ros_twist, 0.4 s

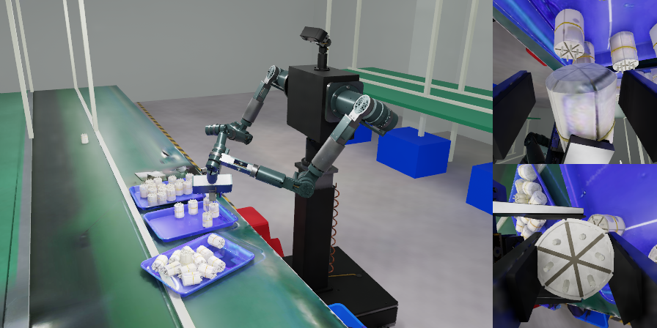R 498 18 154, 41 60 -69, -16 -69 -70, 36. L 499 45 138, -17 -69 -70, 97 -24 0, 58. Camera 950 1675 884, -32 -88 -34, -94 35 0

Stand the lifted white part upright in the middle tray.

right_twist: {linear: {x: 0.005, y: -0.003, z: -0.001}, angular: {x: -0.08, y: -0.01, z: 0.00}}
right_gripper: {position: 0.024}
left_twist: {linear: {x: 0.022, y: 0.082, z: 0.066}, angular: {x: 0.04, y: -0.24, z: -0.22}}
left_gripper: {position: 0.057}
